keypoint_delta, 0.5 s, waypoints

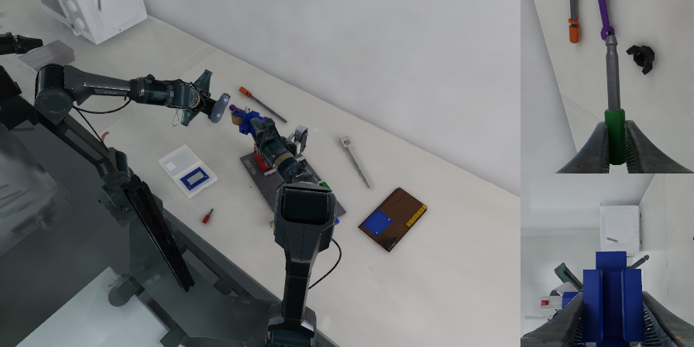R -12 684 646, -51 1 86, 1 100 -1, 34. L -170 707 782, 11 70 71, -46 67 -59, 12. Camera 907, 0 81 58, 100 0 0

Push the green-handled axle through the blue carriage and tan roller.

R500500500500534500499466500 L513452456552446540554465504
